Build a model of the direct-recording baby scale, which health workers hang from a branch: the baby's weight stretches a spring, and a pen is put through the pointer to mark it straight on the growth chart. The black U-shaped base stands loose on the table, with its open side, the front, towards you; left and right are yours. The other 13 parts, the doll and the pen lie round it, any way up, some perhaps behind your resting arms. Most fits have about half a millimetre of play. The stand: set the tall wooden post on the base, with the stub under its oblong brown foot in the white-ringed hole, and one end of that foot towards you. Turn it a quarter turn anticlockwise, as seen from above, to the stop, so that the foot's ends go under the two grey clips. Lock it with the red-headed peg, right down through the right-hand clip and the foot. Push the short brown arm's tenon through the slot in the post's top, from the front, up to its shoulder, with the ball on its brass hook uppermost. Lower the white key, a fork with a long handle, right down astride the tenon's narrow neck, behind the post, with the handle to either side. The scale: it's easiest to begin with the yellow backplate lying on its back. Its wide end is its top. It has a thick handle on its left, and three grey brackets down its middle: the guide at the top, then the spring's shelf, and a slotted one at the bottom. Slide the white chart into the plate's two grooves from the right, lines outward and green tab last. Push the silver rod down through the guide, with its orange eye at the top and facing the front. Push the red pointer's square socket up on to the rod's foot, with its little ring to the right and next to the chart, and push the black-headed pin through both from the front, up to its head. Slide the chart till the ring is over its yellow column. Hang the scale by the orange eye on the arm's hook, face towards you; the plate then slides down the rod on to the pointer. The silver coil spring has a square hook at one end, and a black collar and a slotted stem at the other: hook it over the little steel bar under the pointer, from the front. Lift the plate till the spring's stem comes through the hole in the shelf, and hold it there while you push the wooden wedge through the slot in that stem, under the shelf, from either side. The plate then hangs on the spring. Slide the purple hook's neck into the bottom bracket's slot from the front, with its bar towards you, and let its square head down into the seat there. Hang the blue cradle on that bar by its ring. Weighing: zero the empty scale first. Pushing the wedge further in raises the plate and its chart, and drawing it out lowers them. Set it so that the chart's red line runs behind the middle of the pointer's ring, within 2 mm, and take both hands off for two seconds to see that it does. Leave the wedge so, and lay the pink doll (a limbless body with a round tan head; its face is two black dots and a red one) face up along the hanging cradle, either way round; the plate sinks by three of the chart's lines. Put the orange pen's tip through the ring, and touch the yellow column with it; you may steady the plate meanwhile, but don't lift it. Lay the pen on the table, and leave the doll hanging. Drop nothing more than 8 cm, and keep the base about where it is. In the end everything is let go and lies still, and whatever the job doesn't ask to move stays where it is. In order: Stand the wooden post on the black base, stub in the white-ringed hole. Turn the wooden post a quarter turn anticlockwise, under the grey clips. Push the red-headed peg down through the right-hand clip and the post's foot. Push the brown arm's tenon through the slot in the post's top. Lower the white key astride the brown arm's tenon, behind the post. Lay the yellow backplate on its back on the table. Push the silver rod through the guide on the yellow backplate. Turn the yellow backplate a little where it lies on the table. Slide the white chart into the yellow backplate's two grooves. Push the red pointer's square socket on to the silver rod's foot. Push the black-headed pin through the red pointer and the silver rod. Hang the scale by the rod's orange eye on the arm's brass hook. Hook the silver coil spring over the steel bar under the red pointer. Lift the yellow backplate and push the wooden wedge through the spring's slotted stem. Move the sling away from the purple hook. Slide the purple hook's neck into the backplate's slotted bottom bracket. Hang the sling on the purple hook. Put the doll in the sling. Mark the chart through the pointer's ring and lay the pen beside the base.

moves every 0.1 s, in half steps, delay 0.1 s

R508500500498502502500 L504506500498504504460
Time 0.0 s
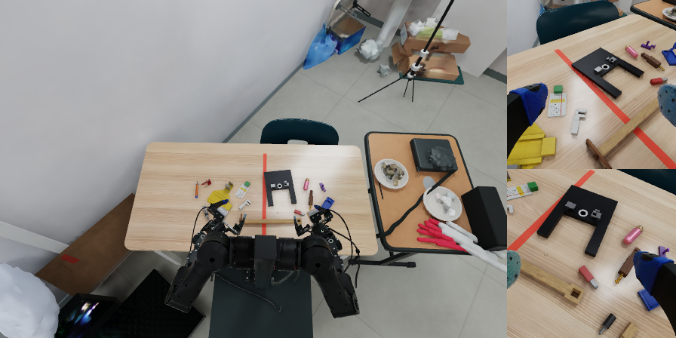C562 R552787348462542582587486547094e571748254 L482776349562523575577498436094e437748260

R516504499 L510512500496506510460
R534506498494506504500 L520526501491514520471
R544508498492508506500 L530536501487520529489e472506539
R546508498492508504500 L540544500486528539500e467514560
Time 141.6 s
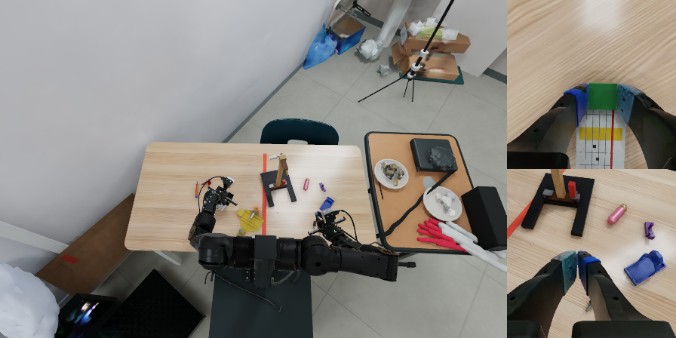C562 R565788347466546582592497540000e599718282 L466831383527587541584499446022e447762312

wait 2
L512464489500506500490
L523426483500512500490
L549434480506522498490
L567464473506528496490
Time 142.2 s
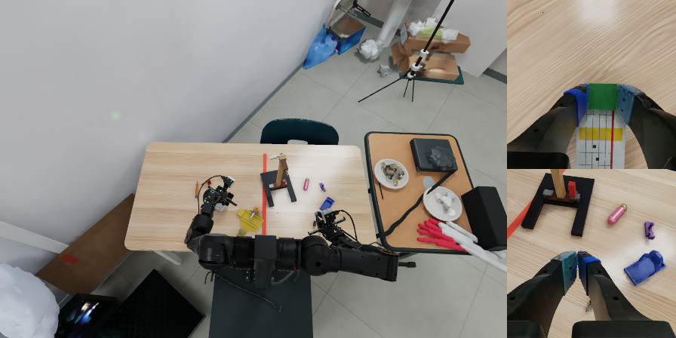C562 R565788347466546582592497540000e599718282 L469821381529587540580500440022e444762309

L562490463500526498490
L560492461500526498490
L566488461502530498490
L560490463500526498490
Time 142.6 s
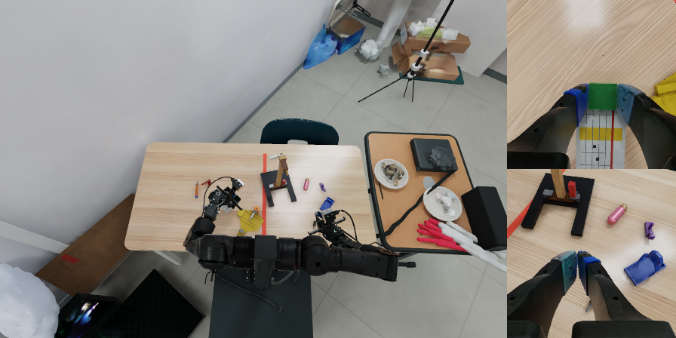C562 R565788347466546582592497540000e599718282 L480819373536587533568499427023e443762307

L560490463500526498490e494496500
L568486461502530496490e494496504
L561484467504528498490
L559484471504526498490
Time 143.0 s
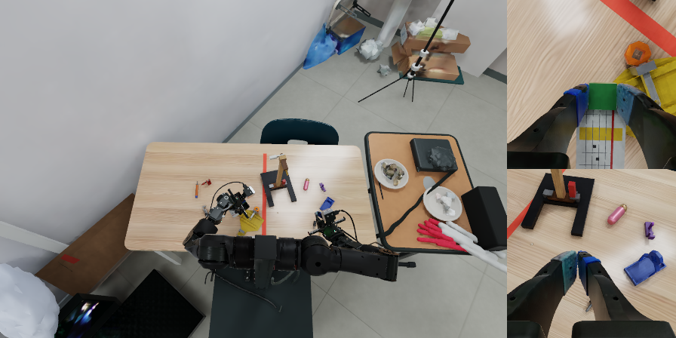C562 R565788347466546582592497540000e599718282 L491818365542587525553498415023e444763306

L565488467502528498490
L565488467502526496490
L565490467502526496490e507498518
L566494465502530498490e509496524
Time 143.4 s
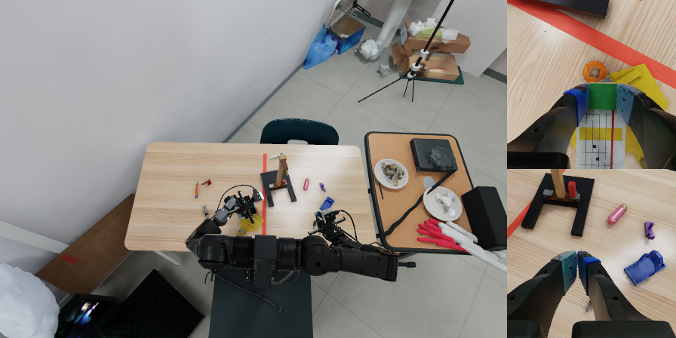C562 R565788347466546582592497540000e599718282 L501818358545588517537499407023e445763307

L561496467502528498490
L563498469502526496490
L566504465502528496490
L563504467502526496490
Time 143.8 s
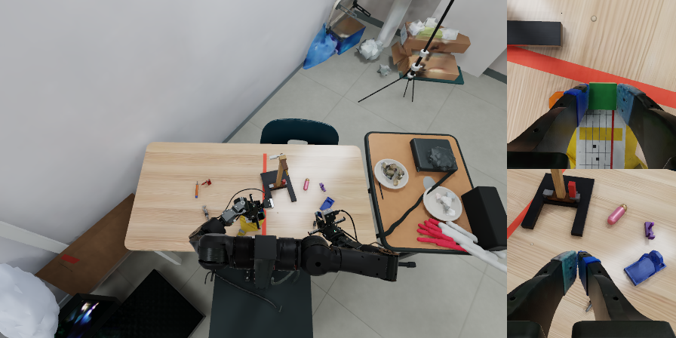C562 R565788347466546582592497540000e599718282 L514819350548588507517499401023e449763312

L561504467502526496490e521496529
L564506465502528496490e526492535
L559506467500526498490
L561506465500526498490
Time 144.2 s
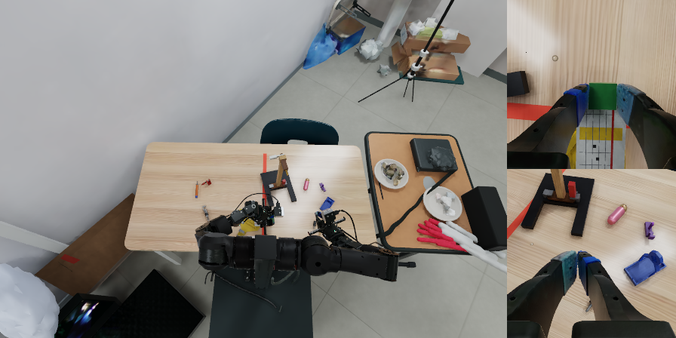C562 R565788347466546582592497540000e599718282 L523821344549587499501498400023e455763315

L564508465502528498490
L562506465500526496490
L555506468500524496490e539492522
L549506472502522498490e539492522
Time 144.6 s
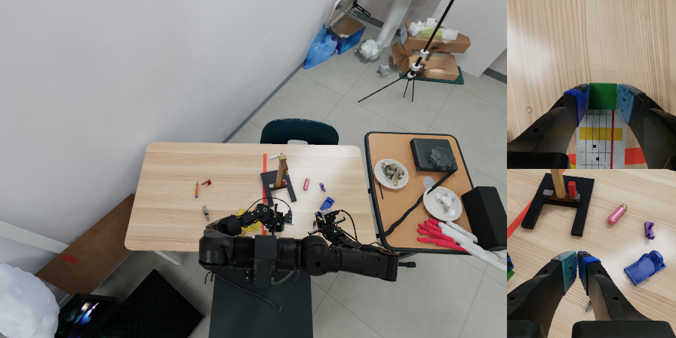C562 R565788347466546582592497540000e599718282 L534823337548587490483498401023e463764318

L547504474502520498490
L541500478500516498490
L526500489500510498490
L514506497
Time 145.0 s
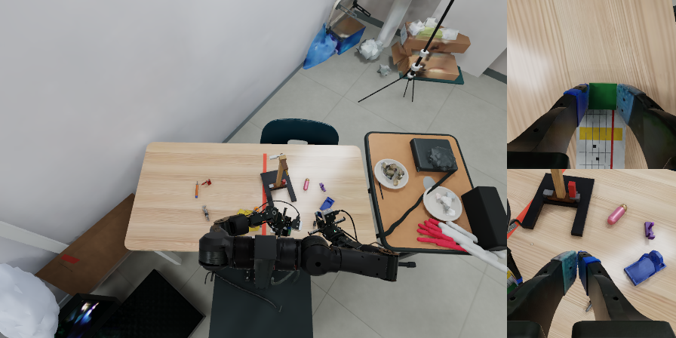C562 R565788347466546582592497540000e599718282 L541825333547587485473498404023e469763320

L506514500
L506514498
L510506498
L510504496
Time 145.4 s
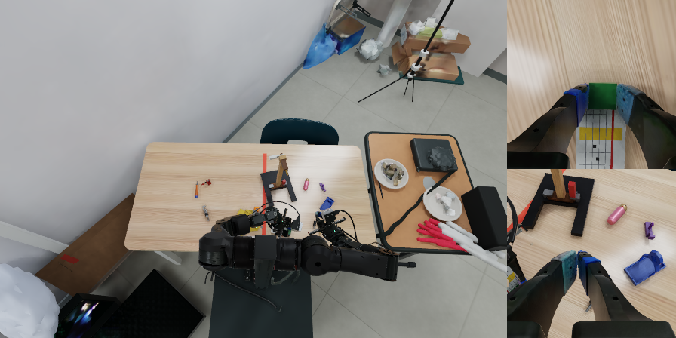C562 R565788347466546582592497540000e599718282 L540828334547587485473498404023e470763320

L510506496
L510510498
L510510498
L508506496
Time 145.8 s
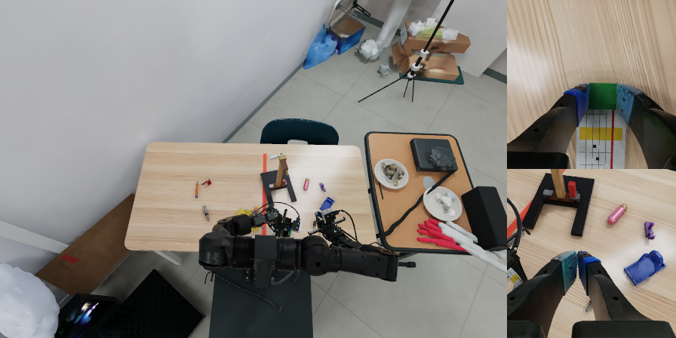C562 R565788347466546582592497540000e599718282 L540830334547587485472498404023e471763320

L508500496
L506498498
L506498498
L506498498
L504498498
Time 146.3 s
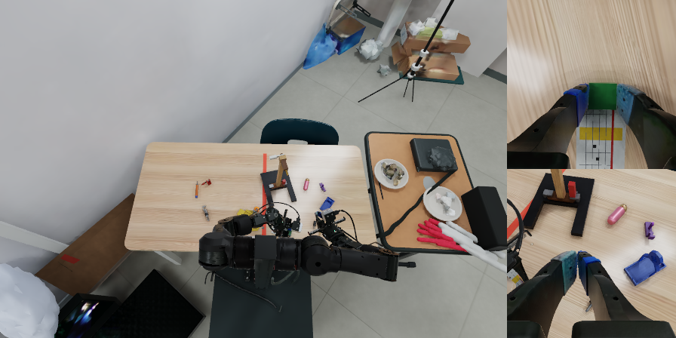C562 R565788347466546582592497540000e599719280 L541831333547587485472499404023e472763320

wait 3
R488516491500486500540 L502498500500500500516
R475532481498472500540 L502500500500500500516
R481538481498474500540 L490472502500498498513
R485532485498478498524 L476446507502494498500
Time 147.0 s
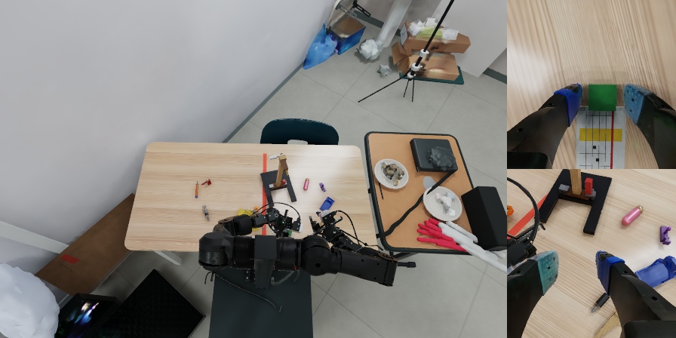C562 R561792345453546576584497554044e598723278 L541829333548587485472499404037e470763320

R485530487498480498510 L472430511502492496500
R492518492500488500500 L486456503
R490522490500486500500 L470472507504486492500
R479530483498476498500 L443478513504474490500
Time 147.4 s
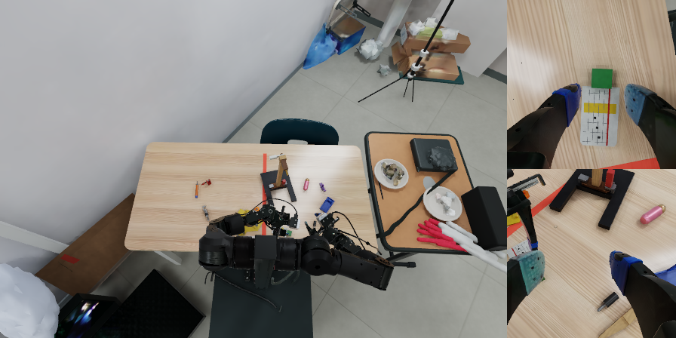C562 R558797342443547567575496566054e596729276 L534819335553585492481502402037e459763318

R483526487498482500500 L444486511502478494500
R483526489500480500500 L452480508504478490500
R479530483500474500500 L446472510503472486500
R485526487498482500500 L446484510502476492500
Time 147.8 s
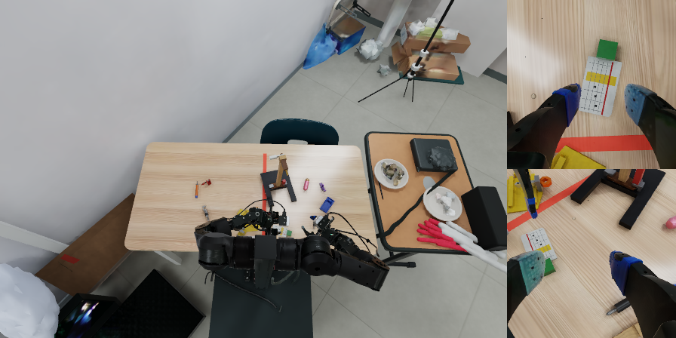C562 R554802339433547558564496577054e594734277 L524815337558582502497505400037e448762313

R483526487498480500500 L450480512504476492500
R477530483500474500500 L445472513505472486500
R483526487498482500500 L446484510504478492500
R483526487498480500500 L448482510504478492500
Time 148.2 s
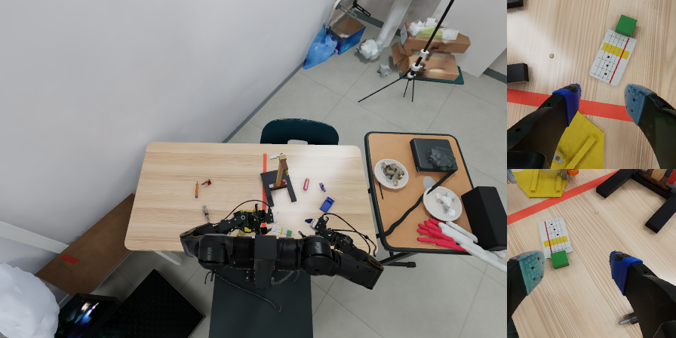C562 R551807336426548547552497585054e592740279 L513812340561578514514507401037e436758306

R477530483500474500500 L445474515505472488500
R483526487498480500500 L444484511504478494500
R483526487498480498500 L450482508502478492500
R479532485500474498500 L443474515503472488500
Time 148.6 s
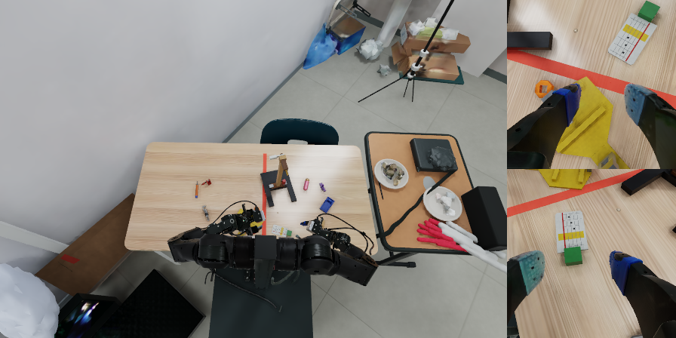C562 R546813333419549532534496594054e590745283 L503807343564571530534509406037e427751299

R479526487498480500500e493514532 L444484511504478494500
R488524497498494500500e495510526 L448482508504478492500
R490524500 L441476513503472488500
R492520502 L445484513502476494500
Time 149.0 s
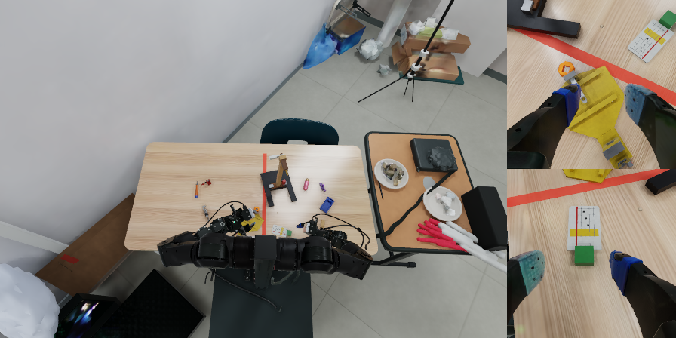C562 R544818332417550527529497596054e589747286 L493803345562566542549509413037e422745295

R494508500 L448484510504478492500
R500504500 L441476513505472488500
L444486511502478496500
L448484510504478494500
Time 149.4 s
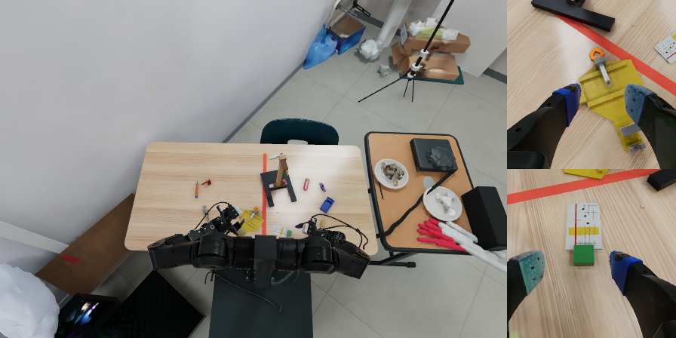C562 R543819332417549527529497596054e588749287 L482800347558562553563508423037e417736292

Re505494514 L441476515505472488500
Re505494516 L446486508502478494500
L448484510504480496500
L446482510504476492500
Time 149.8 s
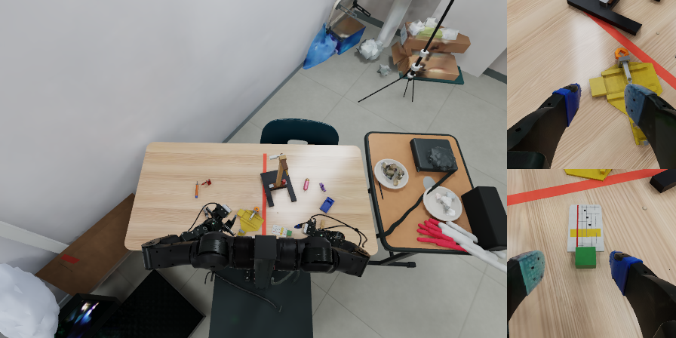C562 R542819332417549526528497596054e588748288 L473796350553555565576504435037e415729291

L448484510502478494500
L470492505502490498500
L474492505502492498500
L470492505502488496500
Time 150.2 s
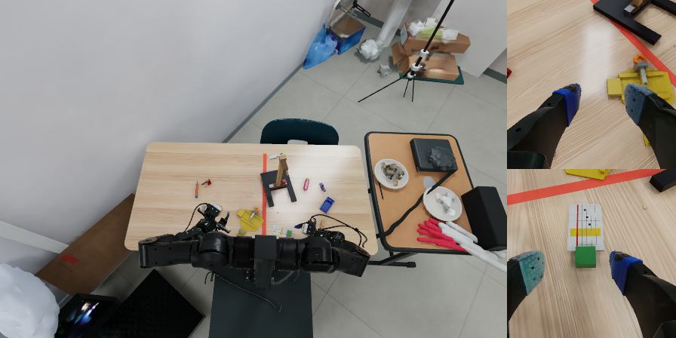C562 R543819332417549526529497596054e588748289 L466793351548551571583501444037e414724292

L470494507502488498500
Re505494512 L476496505500490500500
Re505494514 L480494505500492500500
L482494505502494500500
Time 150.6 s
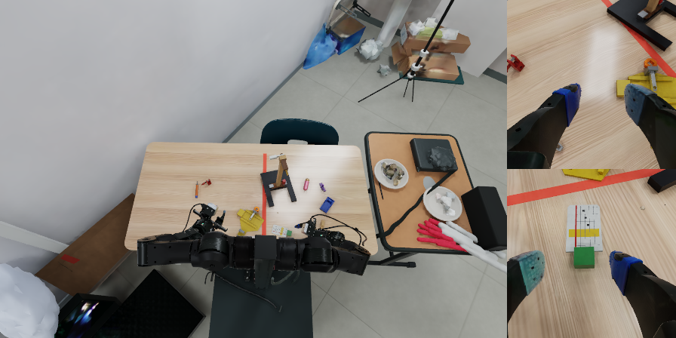C562 R543819332417549526529497596054e588748289 L461792352543550575586500450037e414722292

L484494505502494498500
L482496503500494498500
L482496503500494500500
L490498500
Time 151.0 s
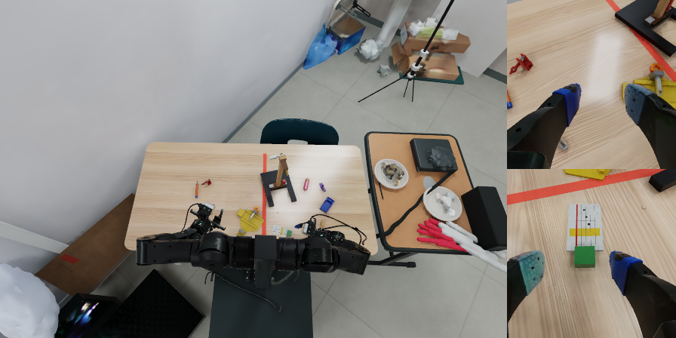C562 R543819332417549526529497596054e589747290 L459790353541548577589499454037e414720293

L496500500
hold
hold
hold
